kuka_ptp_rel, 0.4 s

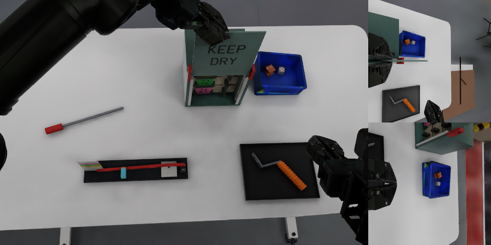R joints -33 -94 68 -138 -91 -1 -42, 419 -317 154, 76 2 -65, 2 -100 0, 0. L joints -90 14 -73 -64 37 43 -61, 581 -96 315, 3 -68 -73, -100 -3 -1, 3. Camera 174 11 858, 38 -4 -92, -2 -100 4

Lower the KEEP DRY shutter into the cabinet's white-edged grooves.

L: PTP_REL {A1 0.98, A2 -0.18, A3 -0.20, A4 0.41, A5 -0.43, A6 -1.00, A7 0.32}
L: GRIP(0.0)
